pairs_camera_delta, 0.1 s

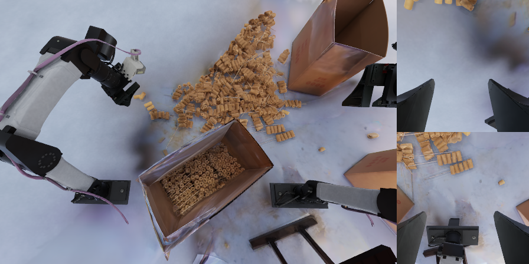R 469 -88 455, -1 -19 98, 100 2 1, 87. L -294 -138 620, 16 12 98, 65 73 -20, 69. Camera 830, -1 -28 -96

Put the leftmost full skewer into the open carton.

L: position x=+32 y=-4 z=+26 rotation rx=-1.0 ry=+2.2 rz=+9.4 grip=-1
